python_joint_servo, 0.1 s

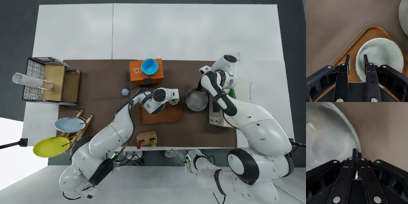R joints -10 30 11 -89 -1 104 -74, 620 -396 68, -26 7 -96, 94 -21 -27, 3. L joints -38 41 -16 -80 5 142 -5, 575 -159 61, 17 -33 -93, -67 -73 14, 28. Camera 435 -17 874, 9 0 -100, 0 -100 0
right.servo_j([-0.172, 0.528, 0.189, -1.556, -0.021, 1.819, -1.300])
right.gripper.move(0.003)
left.servo_j([-0.671, 0.724, -0.281, -1.403, 0.095, 2.479, -0.095])
left.gripper.move(0.028)

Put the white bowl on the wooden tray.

right.servo_j([-0.173, 0.519, 0.190, -1.560, -0.020, 1.814, -1.300])
right.gripper.move(0.000)
left.servo_j([-0.669, 0.720, -0.282, -1.400, 0.093, 2.468, -0.093])
